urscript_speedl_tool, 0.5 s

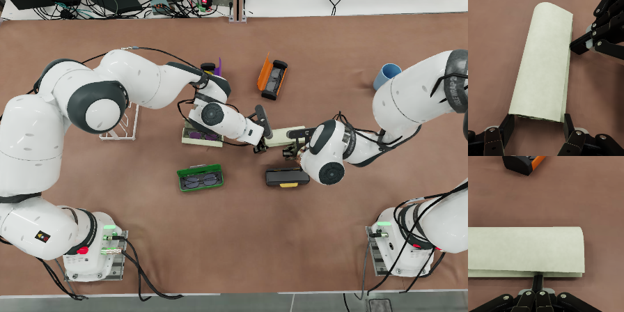R 227 1005 414, -9 81 58, 99 0 15, 0. L 109 1011 441, 51 85 13, 25 0 -97, 63. Camera 1024, -1 94 35, 100 1 0

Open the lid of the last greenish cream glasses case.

speedl(in_tool([0.025, 0.001, -0.008, 0.00, 0.00, 0.00]), a=5) # right
rq_move(255) # right
speedl(in_tool([-0.002, 0.000, 0.001, -0.01, 0.00, 0.00]), a=5) # left
rq_move(89) # left
